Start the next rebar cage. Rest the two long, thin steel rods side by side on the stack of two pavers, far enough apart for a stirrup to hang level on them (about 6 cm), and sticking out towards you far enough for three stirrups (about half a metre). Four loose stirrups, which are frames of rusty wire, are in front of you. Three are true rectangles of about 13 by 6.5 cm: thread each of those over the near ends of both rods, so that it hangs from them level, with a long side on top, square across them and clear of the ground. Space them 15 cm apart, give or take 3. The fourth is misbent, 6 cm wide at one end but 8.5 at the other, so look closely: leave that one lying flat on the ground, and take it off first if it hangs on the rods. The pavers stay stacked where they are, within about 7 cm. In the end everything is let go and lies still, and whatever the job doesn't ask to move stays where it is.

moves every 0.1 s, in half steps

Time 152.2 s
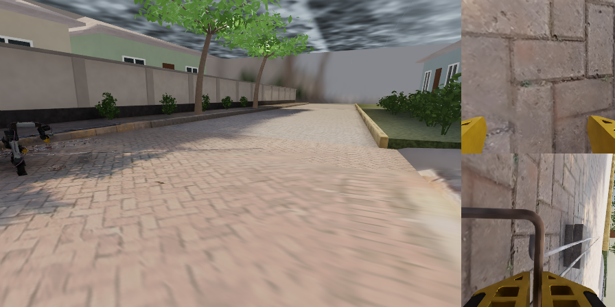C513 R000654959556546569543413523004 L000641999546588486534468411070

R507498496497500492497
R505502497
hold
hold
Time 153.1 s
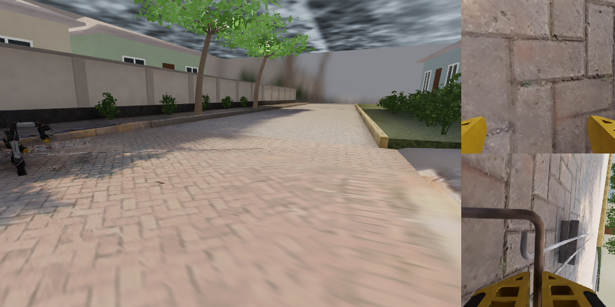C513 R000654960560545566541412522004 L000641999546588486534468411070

R555496527509518506497
R548498524508512509497
R545502521508510509497
R542504521506506510497
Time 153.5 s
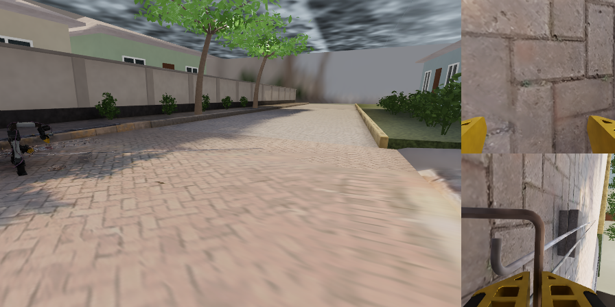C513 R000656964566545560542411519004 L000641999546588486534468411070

R539498525508506512497
R549492528508504516497
R558490532508502521497
R569490530508500523497
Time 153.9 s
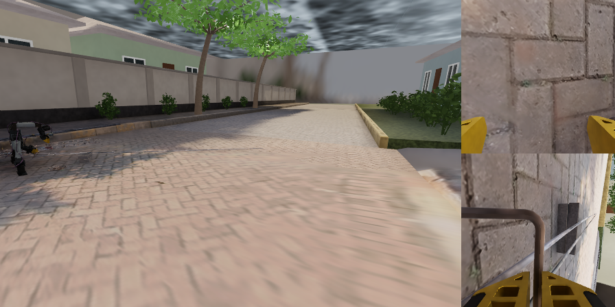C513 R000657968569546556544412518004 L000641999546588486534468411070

R570490531507498526497
R551490527507494526497
R547492532508492523497
R546492535508490523497
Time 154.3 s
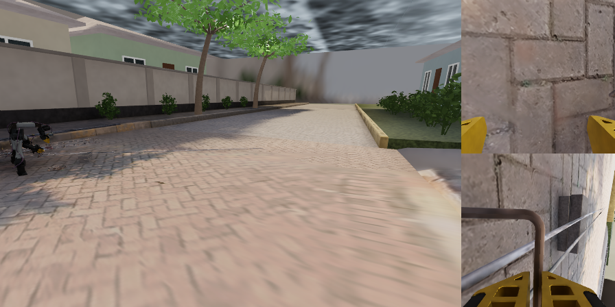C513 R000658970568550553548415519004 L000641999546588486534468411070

R554492537508490521497
R561490539510490520497
R559488543512488519497
R556488547512486519497
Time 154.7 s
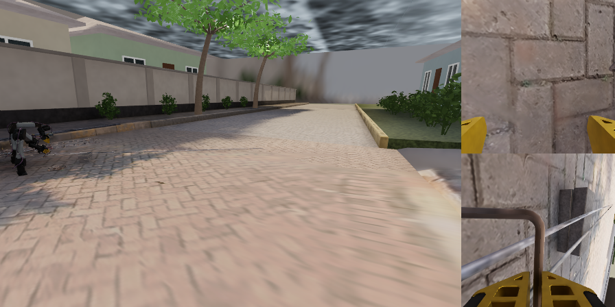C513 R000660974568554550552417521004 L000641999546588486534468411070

R531484542512486516497
R531482542514484515497
R535482544516484514497
R553484547517486515497
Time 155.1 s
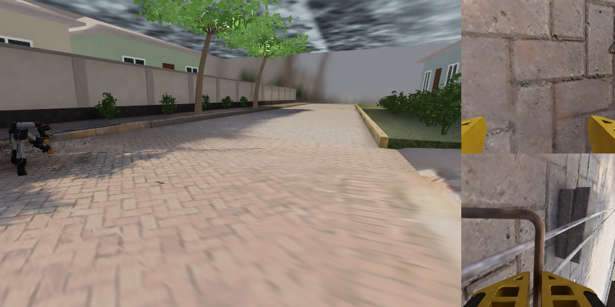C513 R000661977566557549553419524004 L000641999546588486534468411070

R538480540518488513497
R534482542518486513497
R535486547518484513497
R549490554516484514497
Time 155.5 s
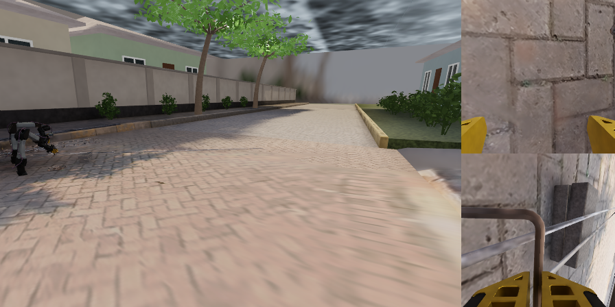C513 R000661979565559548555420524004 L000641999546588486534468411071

R537488547516486511497
R537492555516486511497
R536490565518484510497
R551486572519484511497
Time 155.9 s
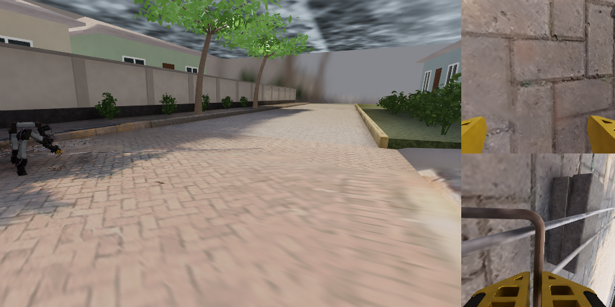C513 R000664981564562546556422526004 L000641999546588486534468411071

R540480562520486509497
R540478562521484508497
R540480567521482508497
R552484571520482509497
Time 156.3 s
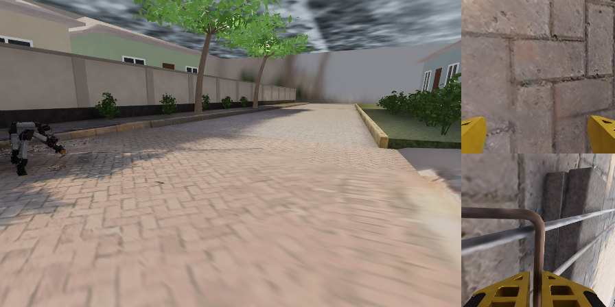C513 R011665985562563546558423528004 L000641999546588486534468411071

R561490566519486511497
R553496561517486515497
R532498558516484518497
R520498554513482520497
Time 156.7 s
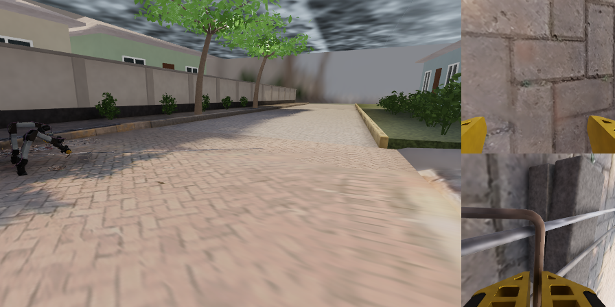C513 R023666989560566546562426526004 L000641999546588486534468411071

R501496542511482517497
R488494534510484512497
R481494529511486510516
R479492530512486507516
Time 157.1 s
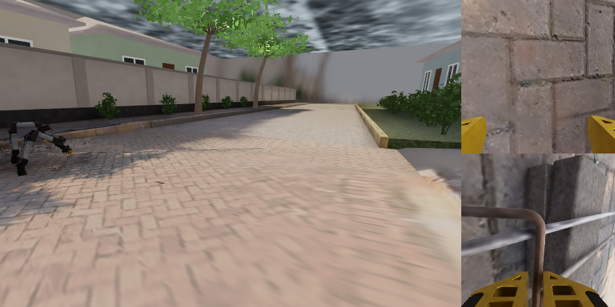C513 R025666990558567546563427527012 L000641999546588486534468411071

R481492529512486507512
R481492529512486507500
R482492528512488507500
R487490525512492504500
